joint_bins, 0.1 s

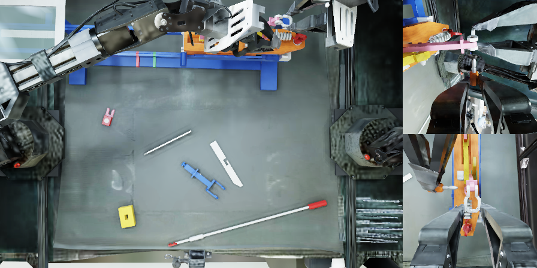R joints -56 -14 10 30 73 -57, 232 -184 291, 1 58 -81, 100 -2 0, 19. L joints 25 22 -21 -44 35 -40, 184 -146 295, -3 -90 -43, -1 -43 90, 9. Camera 10 -13 839, 2 0 -100, 0 -100 0

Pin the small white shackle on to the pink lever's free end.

128 129 128 128 128 127 0 128 128 128 128 128 128 0
